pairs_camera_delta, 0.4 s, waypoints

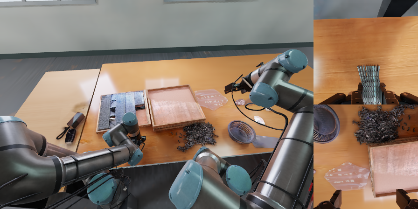R 409 -66 724, -6 23 97, -100 2 -7, 87. L -136 272 936, 1 65 76, -100 5 -4, 28. Camera 925, -1 -64 -76

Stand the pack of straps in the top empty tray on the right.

L: position x=+0 y=-22 z=-26 rotation rx=+0.3 ry=+0.1 rz=+0.0 grip=-28
